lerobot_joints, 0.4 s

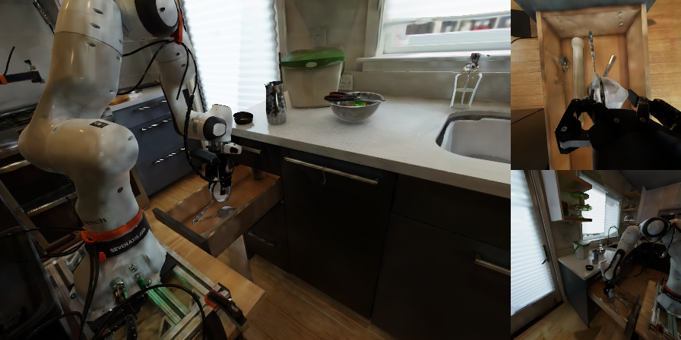R joints 18 33 2 -130 11 146 14, 402 169 -204, -32 3 -95, 8 100 0, 72. Camera -100 -567 370, 62 61 -50, 64 -76 -13
{"j1.pos": 17.7, "j2.pos": 33.1, "j3.pos": 2.4, "j4.pos": -129.8, "j5.pos": 10.8, "j6.pos": 145.7, "j7.pos": 13.8, "grip.pos": 84}

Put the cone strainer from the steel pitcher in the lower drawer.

{"j1.pos": 18.1, "j2.pos": 32.7, "j3.pos": 2.2, "j4.pos": -130.3, "j5.pos": 10.4, "j6.pos": 146.7, "j7.pos": 15.0, "grip.pos": 38}
